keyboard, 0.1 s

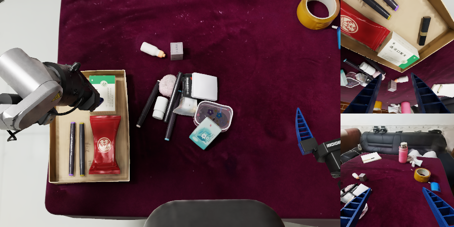R 335 905 224, -26 26 93, 96 1 27, 102. L -193 1016 299, 24 95 22, -68 0 73, 56. Camera 1151, 0 97 23, 100 0 0

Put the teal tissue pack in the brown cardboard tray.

L> a2 f1
